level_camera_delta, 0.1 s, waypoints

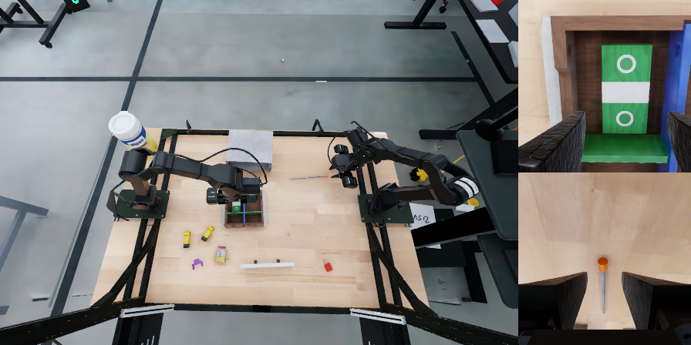R 319 878 384, -47 88 -3, 8 0 -100, 35. L -101 855 251, 0 100 1, 100 0 5, 43. Camera 920, 0 92 40, 100 0 0

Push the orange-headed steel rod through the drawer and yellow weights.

R501501502500501500499 L500500500500501500501
